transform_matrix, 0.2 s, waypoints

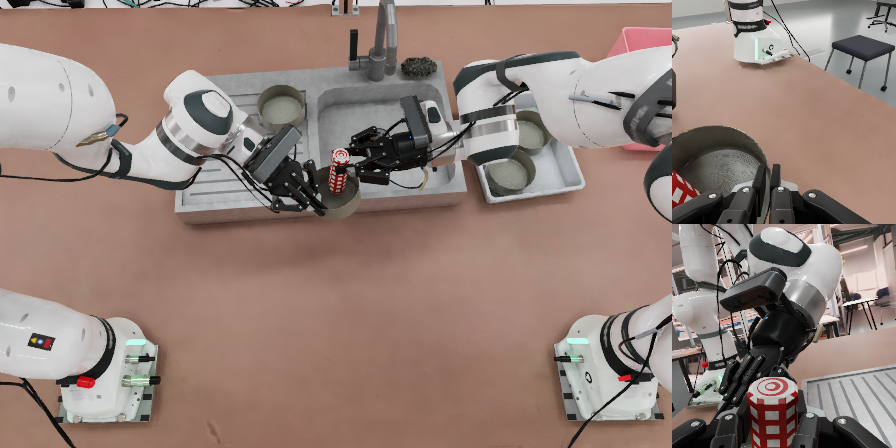R 348 32 233, -16 99 -3, 97 15 -19, 38. L 263 71 190, -48 -71 -52, -83 56 0, 9. Camera -99 33 1037, 36 1 -93, 0 -100 -1
right matrix: 0.186 0.969 -0.163 0.348 0.065 0.153 0.986 0.032 0.980 -0.194 -0.034 0.233; gripper: 0.038
left matrix: -0.294 -0.827 -0.479 0.263 -0.430 0.562 -0.706 0.071 0.854 -0.001 -0.521 0.190; gripper: 0.009

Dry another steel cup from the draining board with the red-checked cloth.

right matrix: 0.151 0.970 -0.189 0.313 0.115 0.173 0.978 0.017 0.982 -0.169 -0.085 0.238; gripper: 0.000
left matrix: -0.292 -0.830 -0.476 0.265 -0.432 0.558 -0.709 0.073 0.854 -0.001 -0.521 0.190; gripper: 0.001
